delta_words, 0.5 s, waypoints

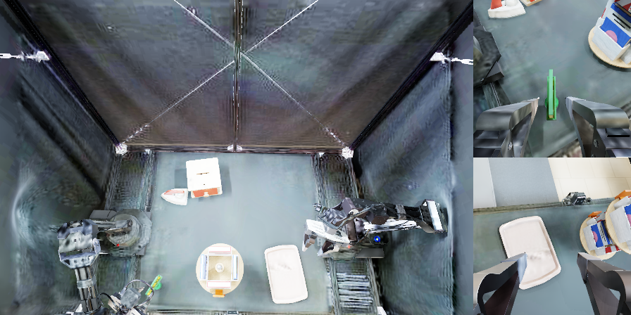R 271 938 118, -38 79 -48, -92 -30 24, 51. L -316 1128 -9, 34 72 60, 86 0 -50, 33. Camera 1256, 2 90 44, 100 -2 0

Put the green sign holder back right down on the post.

R right 0 open 1 L right 11 down 57 away 21 tipaway 0 open 1
